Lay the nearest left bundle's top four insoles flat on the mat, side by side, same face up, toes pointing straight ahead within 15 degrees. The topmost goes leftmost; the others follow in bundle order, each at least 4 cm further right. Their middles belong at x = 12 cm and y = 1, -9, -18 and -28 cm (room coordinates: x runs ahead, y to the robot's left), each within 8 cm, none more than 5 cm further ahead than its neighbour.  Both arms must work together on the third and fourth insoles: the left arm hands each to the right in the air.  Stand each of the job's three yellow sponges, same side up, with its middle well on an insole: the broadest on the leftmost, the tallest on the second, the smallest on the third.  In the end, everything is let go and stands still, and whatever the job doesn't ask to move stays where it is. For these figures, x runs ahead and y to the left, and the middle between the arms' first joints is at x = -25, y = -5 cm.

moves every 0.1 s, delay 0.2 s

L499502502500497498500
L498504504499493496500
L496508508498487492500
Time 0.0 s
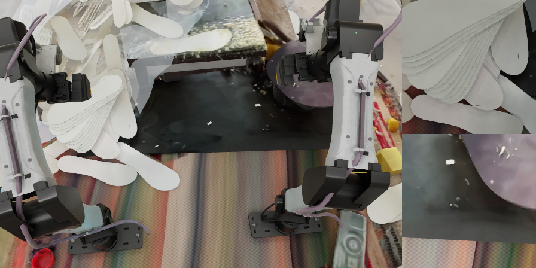C559 R565645378497588547599497512094 L416647365497589545599497513094

L494511511497482489500
L493512513497479488500
L493510513499477487500
L492508514499475487500
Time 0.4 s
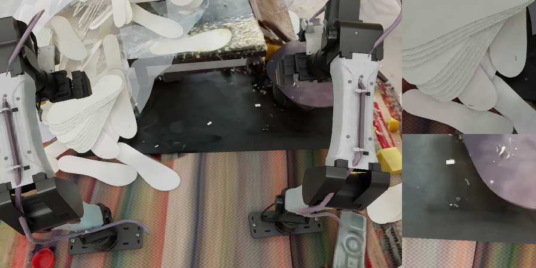C559 R565645378497588547599497512094 L415651367499592540596490526094

L493508513499475487500
L493508515499475487500
L493506515500474488500
L493505516500474488500
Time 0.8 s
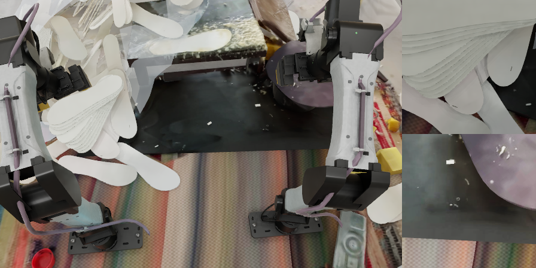C559 R565645378497588547599497512094 L414656370500594535585481548094

L492504516500474488500
L492503517500474488500
L492502518501474489500
L492502518501474489500
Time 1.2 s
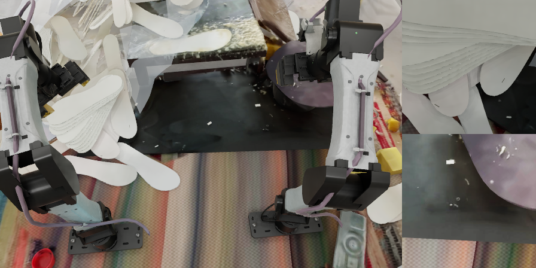C559 R565645378497588547599497512094 L412660373502595530568476569094

L492502518500474489500
L492503518500474490500
L492503517500474490500
L492504516499473490500
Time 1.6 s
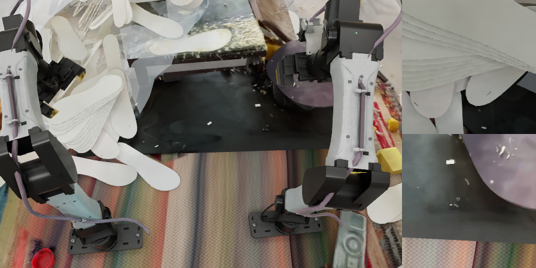C559 R565645378497588547599497512094 L410664378504596527547474584094

L492503517499473490500
L492504517499473491500
L492505516498473491500
L492505516498473491500
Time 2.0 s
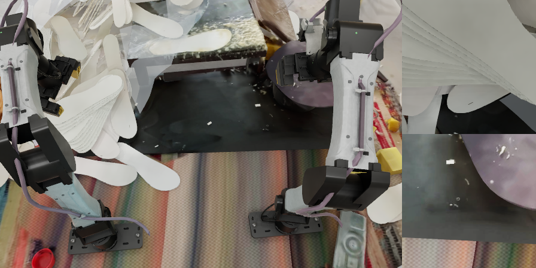C559 R565645378497588547599497512094 L409667382506597524522475594094

L492505516498473491500
L492506515497473491500
L492506515497473491500
L492506515497472492500
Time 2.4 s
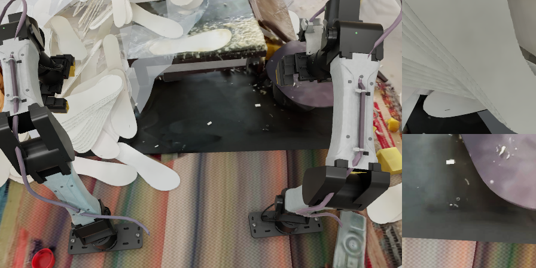C559 R565645378497588547599497512094 L407671386507597521496479598094

L492506514496472492500
L492509514496472492500
L491512516496472493500
L493517513498479494500
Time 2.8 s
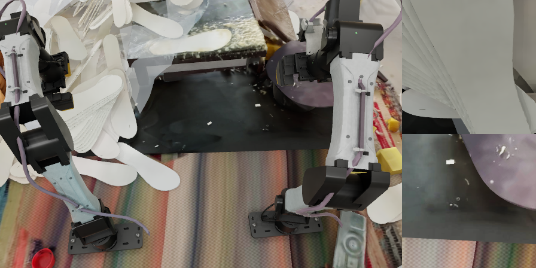C559 R565645378497588547599497512094 L406674390509598518470485594094

L494517510499485496500
L496517507500491497500
L498519503499494497500
L498519502498495497500
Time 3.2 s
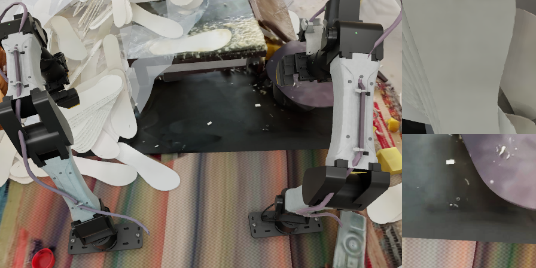C559 R565645378497588547599497512094 L404679394509598518454488588094

L498516502498496497500
L498514503499497498500
L498514503499497498500
L498515502499497498500
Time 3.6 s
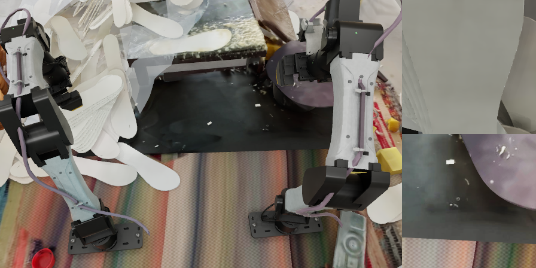C559 R565645378497588547599497512094 L404683394509598518452489587094

L498514502499497498500
L499511501499498498500
L499508501499498498500
L499507501
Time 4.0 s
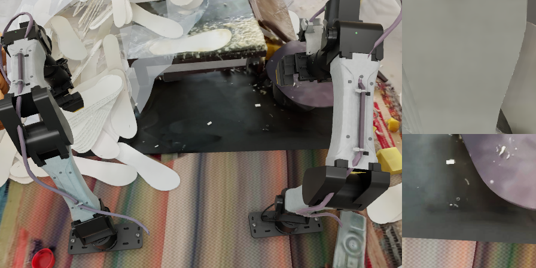C559 R565645378497588547599497512094 L404685395509598517451489586094

L499507501
L499506501
L499506501
L499506501
L499506501
L499506501
L499506501
L499506501
L499505501
L499503500
hold
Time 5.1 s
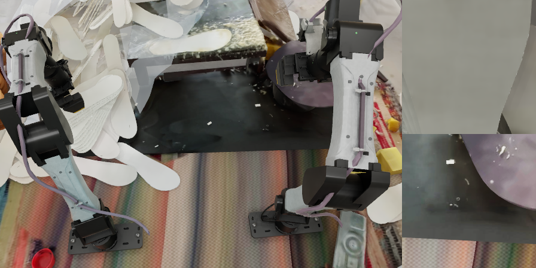C559 R565645378497588547599497512094 L404687395510598517450490586094

hold
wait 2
L500503500
L500506500
L500507499
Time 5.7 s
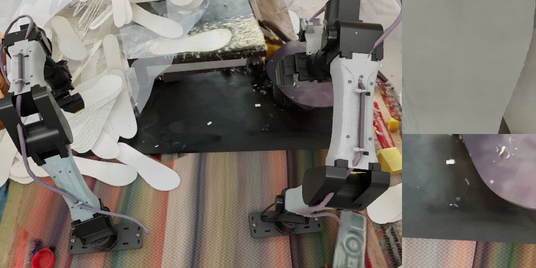C559 R565645378497588547599497512094 L403687395510598517449490586094

L500507499
L500506499
L501505499
L500505500
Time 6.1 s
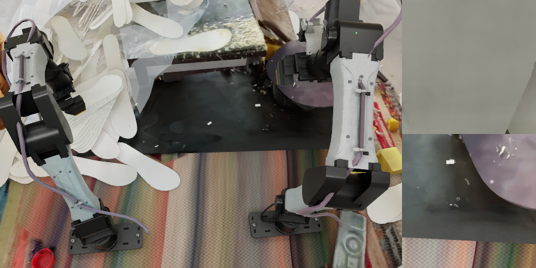C559 R565645378497588547599497512094 L403691395511598516449491586094

L500504501
L500503501
L500502500
L501501500
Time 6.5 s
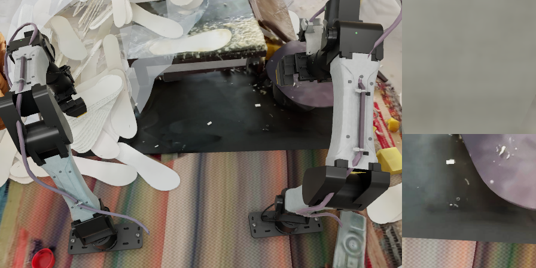C559 R565645378497588547599497512094 L403693395511598517449491586094

L500501500
hold
hold
hold
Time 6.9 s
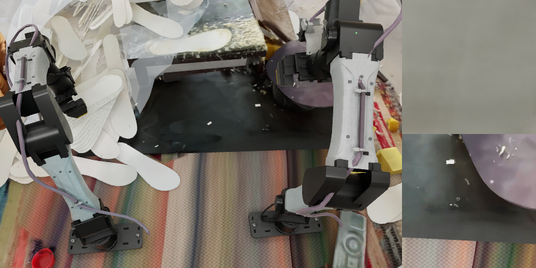C559 R565645378497588547599497512094 L403694395511598517449491586094

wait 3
L500499500500500500491
L501500500500500500491
L500501501500500500495
hold
L500502500
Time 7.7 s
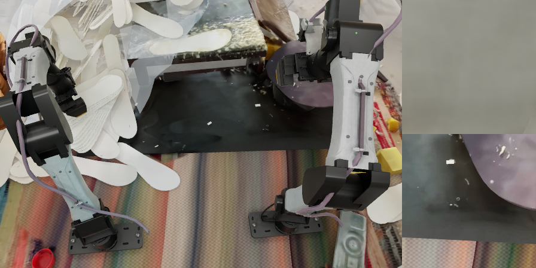C559 R565645378497588547599497512094 L403694395511598517449491586086

L501502500499500499500
L501503500
L501503500
L500503500
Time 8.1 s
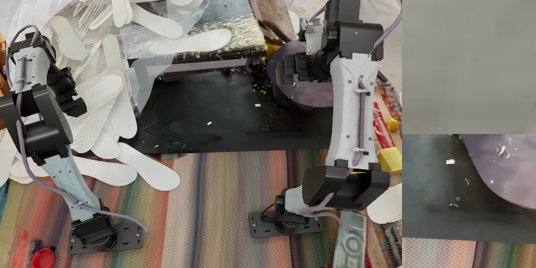C559 R565645378497588547599497512094 L403694395511598517449491586086

L500503500
L500503500498500500500
L500504500
L500504500
L500502500
L500502500
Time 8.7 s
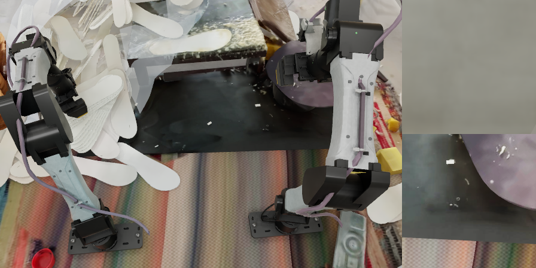C559 R565645378497588547599497512094 L403695395511598516449492586086

L500503500498500500500
L500504500
L500505500
L500500500500500500500
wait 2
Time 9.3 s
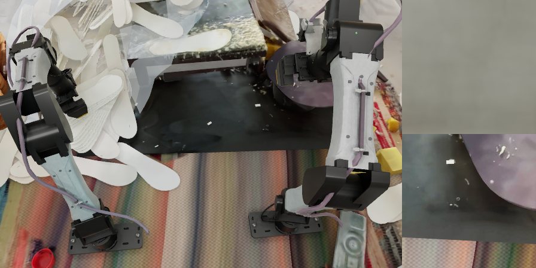C559 R565645378497588547599497512094 L403696395511598515449492586086

hold
L501501499500500500495
L502501497500500500495
L502501497500500500492
L501500498500500500492
L500500499500500501492
L500499500500500501492
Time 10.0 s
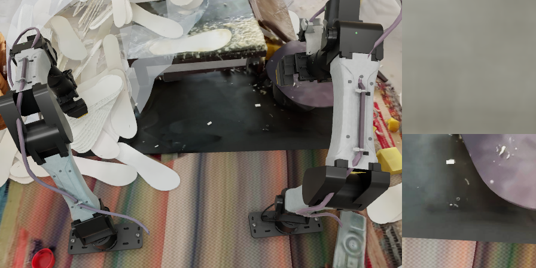C559 R565645378497588547599497512094 L404696394512598515449493586078

L500488500503500502492
L500477500506500503492
L506461498510504507495
L511445496513508510495
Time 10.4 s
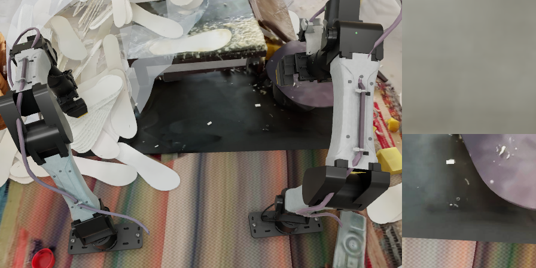C559 R565645378497588547599497512094 L404696394512598515449493586075

L519450493509515511506
L527465491503521511500
L531483489497524510500
L530489488495525510500
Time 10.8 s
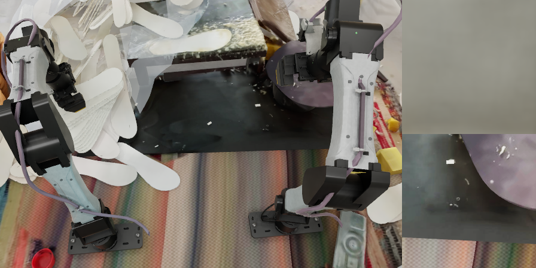C559 R565645378497588547599497512094 L409683392508597523458482589075

L529487487495526511500
L528485486496527511500
L528484487497527510500
L527483487497527510500
